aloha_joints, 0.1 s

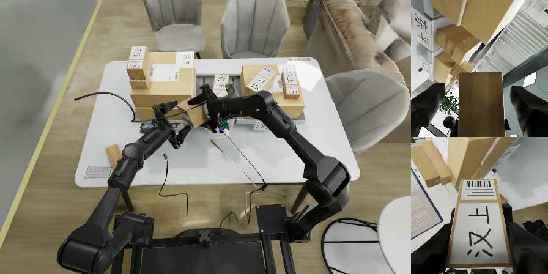R joints 43 94 -106 25 55 79, 289 71 371, 31 76 -57, -50 -38 -78, 60. L joints -14 58 -45 -81 22 -40, 306 129 327, 79 -57 -22, 48 35 81, 83. Camera -136 49 954, 50 0 -87, -1 -100 -1
[-0.252, 1.005, -0.782, -1.421, 0.380, -0.692, 0.99, 0.744, 1.640, -1.843, 0.431, 0.967, 1.382, 0.72]

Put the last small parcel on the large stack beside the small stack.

[-0.131, 0.918, -0.752, -1.199, 0.496, -0.789, 1.00, 0.718, 1.624, -1.829, 0.377, 0.967, 1.337, 0.58]
